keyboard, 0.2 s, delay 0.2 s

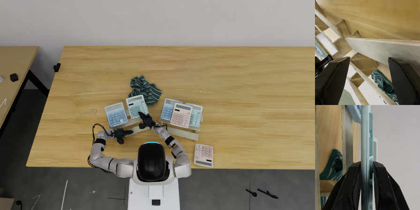R -124 1038 553, -73 0 69, 1 -100 0, 12. L -190 1124 454, 73 59 34, -67 69 25, 46. Camera 1192, 0 86 51, 100 0 0

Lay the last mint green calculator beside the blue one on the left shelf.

R> x12
